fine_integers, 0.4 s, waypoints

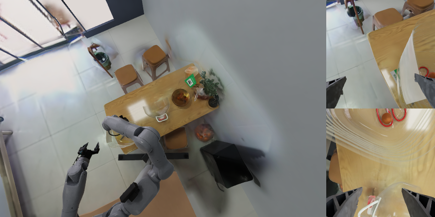R 401 -219 314, -14 -18 -97, 94 -32 -8, 45. L 496 88 335, 51 -45 -73, -68 -73 -3, 81. Camera 157 -367 1402, 12 -13 -98, -73 -68 0
40068,-21913,31398,24847,17878,-3388,4464,49647,8791,33494,25209,-10090,10069,8114

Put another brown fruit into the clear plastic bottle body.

37150,-36763,30885,27229,13824,-3977,4452,49646,8784,33502,25217,-10092,10063,8223
